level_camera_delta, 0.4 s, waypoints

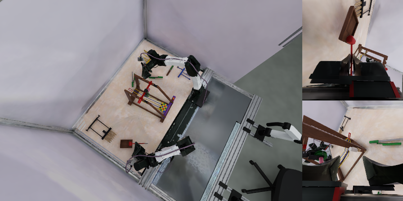R -63 1125 543, -77 34 -54, -18 69 70, 79. L -113 1196 -12, -67 53 51, -38 -84 38, 6. Camera 1298, 1 96 28, 100 -1 0

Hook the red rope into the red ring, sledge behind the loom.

R500500500500501500501 L465469547505493503494
